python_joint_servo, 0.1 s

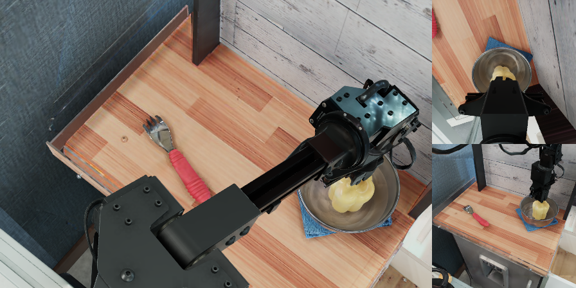R joints -11 21 3 3 65 -82, 363 -67 92, 2 -1 -100, 94 -35 2, 4. Camera 72 -102 771, 30 24 -92, 62 -78 0
arm.servo_j([-0.192, 0.367, 0.046, 0.059, 1.127, -1.428])
arm.gripper.move(0.004)

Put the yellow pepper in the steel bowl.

arm.servo_j([-0.194, 0.380, 0.057, 0.067, 1.120, -1.433])
arm.gripper.move(0.040)
